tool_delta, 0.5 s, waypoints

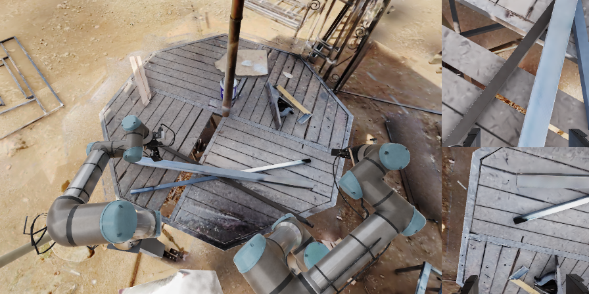R 505 875 459, 5 87 48, -99 -1 13, 87. L -320 1150 615, 20 98 6, 11 3 -99, 88. Camera 1298, 0 87 49, 100 0 0

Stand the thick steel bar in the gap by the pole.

L522536557489498530500
